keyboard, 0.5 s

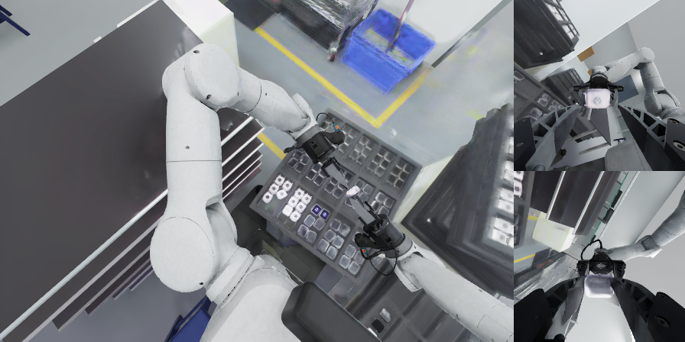R 274 586 77, -64 -4 77, -35 -87 -34, 43. L 250 579 110, 57 11 -81, -36 -86 -37, 58. Camera 939, 0 97 25, 100 0 0

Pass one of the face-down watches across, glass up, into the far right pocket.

R> d38 f54 s17 k16 e16 j2 x43 L> a75 r9 w7 i24 e12 l5 x7
